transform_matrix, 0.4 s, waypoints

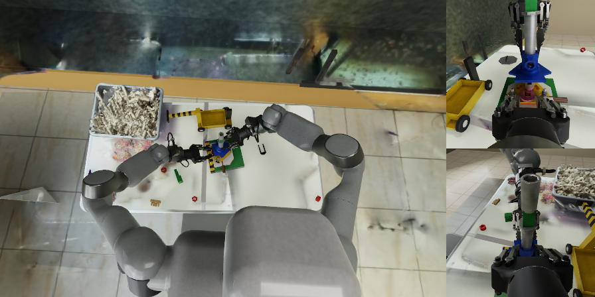R 489 58 169, -22 68 -70, 95 31 0, 33. L 480 102 83, 27 -83 -49, -95 -31 -1, 35. Camera 70 47 1388, 32 0 -95, 5 -100 1
right matrix: -0.214 0.952 -0.218 0.489 0.667 0.306 0.680 0.058 0.714 0.001 -0.700 0.169; gripper: 0.033
left matrix: 0.146 -0.950 0.275 0.480 -0.469 -0.311 -0.827 0.102 0.871 -0.009 -0.491 0.083; gripper: 0.035

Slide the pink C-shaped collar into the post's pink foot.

right matrix: -0.216 0.953 -0.212 0.490 0.673 0.302 0.675 0.059 0.708 0.003 -0.706 0.172; gripper: 0.000
left matrix: 0.145 -0.954 0.261 0.477 -0.466 -0.298 -0.833 0.102 0.873 -0.001 -0.488 0.080; gripper: 0.000
